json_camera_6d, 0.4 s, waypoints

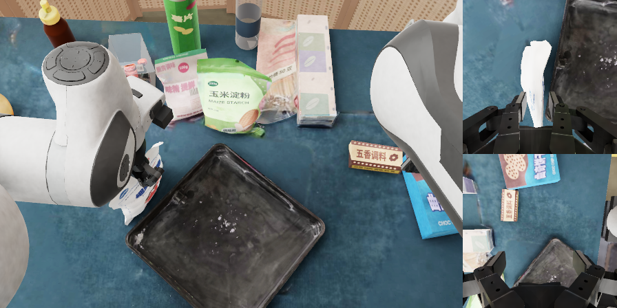R 248 -24 613, -1 42 91, -4 91 -42, 85. L -168 35 758, -1 41 91, 85 49 -21, 30. Camera 853, 0 -41 -91
{"right": {"position": [0.248, -0.024, 0.613], "rotation": [0.999, 0.040, -0.011, -0.041, 0.906, -0.422], "gripper": 0.085}, "left": {"position": [-0.168, 0.035, 0.758], "rotation": [0.533, -0.770, 0.350, 0.846, 0.490, -0.210], "gripper": 0.030}}

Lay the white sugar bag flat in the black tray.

{"right": {"position": [0.248, -0.024, 0.613], "rotation": [0.999, 0.040, -0.011, -0.041, 0.905, -0.422], "gripper": 0.085}, "left": {"position": [-0.167, 0.035, 0.762], "rotation": [0.532, -0.769, 0.355, 0.847, 0.485, -0.217], "gripper": 0.016}}
